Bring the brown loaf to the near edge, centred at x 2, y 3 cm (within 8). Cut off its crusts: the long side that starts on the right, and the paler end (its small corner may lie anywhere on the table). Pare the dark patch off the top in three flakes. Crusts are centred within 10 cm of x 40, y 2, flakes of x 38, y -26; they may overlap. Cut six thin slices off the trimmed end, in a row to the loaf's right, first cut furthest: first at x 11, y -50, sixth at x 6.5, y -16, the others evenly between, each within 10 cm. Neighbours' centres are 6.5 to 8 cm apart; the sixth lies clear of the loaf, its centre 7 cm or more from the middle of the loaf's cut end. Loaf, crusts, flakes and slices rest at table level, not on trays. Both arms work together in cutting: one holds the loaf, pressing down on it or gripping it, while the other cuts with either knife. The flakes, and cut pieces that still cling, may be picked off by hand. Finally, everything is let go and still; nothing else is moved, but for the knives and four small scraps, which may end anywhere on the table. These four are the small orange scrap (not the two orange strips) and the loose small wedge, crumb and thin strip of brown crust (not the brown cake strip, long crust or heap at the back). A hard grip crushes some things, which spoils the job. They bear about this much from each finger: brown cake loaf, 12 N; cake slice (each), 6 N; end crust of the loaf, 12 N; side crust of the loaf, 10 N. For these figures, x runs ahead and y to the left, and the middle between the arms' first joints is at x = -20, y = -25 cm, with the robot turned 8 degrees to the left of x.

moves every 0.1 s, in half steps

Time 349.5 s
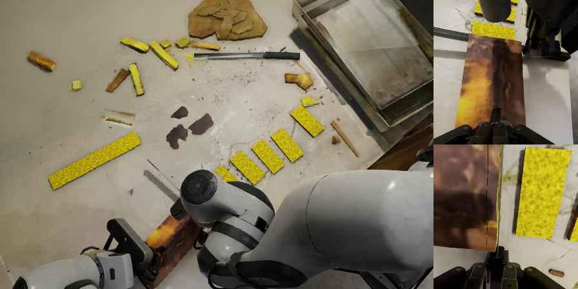C572 R502733260513598483564505577017e566577254 L463720248551584521570474433001e441580155

R476488472504500493490 L467494478
R477488470503500495490 L468494479
R480488469503500495490 L470494480
R481486468502500494490 L472494481
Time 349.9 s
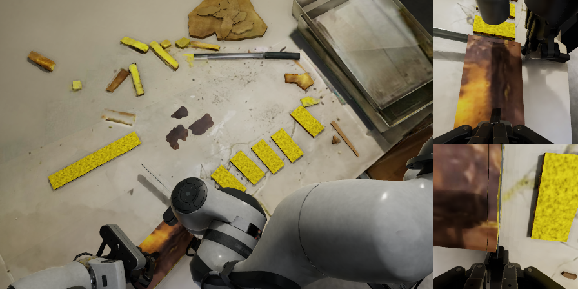C572 R498733257513598484564504577017e565578253 L460720245551584521570474434001e442580152

R485486473502500494490 L476494486
R486486474502500494490 L476496486
R488488475503500495490 L477496487
R488488475 L477496487
